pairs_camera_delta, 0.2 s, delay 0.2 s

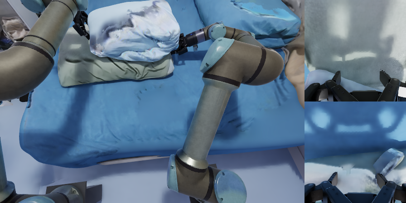R 112 -344 938, -90 25 35, 8 89 -45, 86. L -345 -388 821, 34 39 85, -8 -89 44, 87. Camera 759, 7 -44 -89

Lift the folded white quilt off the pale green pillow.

R: position x=+0 y=+0 z=+0 | L: position x=+8 y=-1 z=-1 rotation rx=+0.2 ry=+0.1 rz=+0.1 grip=-1
